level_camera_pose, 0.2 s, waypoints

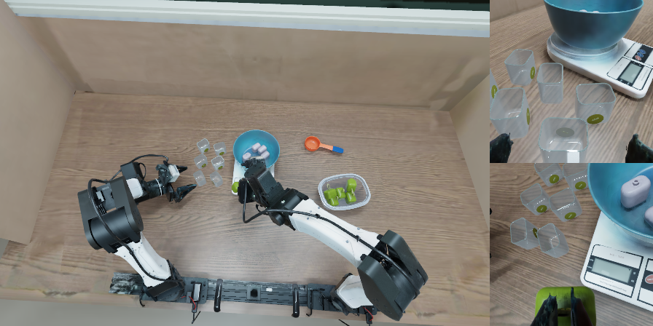R -10 772 328, -47 68 56, 88 37 28, 9. L -201 848 380, 83 30 46, 49 -2 -87, 71. Camera 928, 0 89 46, 100 0 0
R498693332453568556588537528009 L450712345583530546549498413071

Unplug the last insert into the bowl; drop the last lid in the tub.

R499692331455568559589536526000 L460710338587527540544493410072
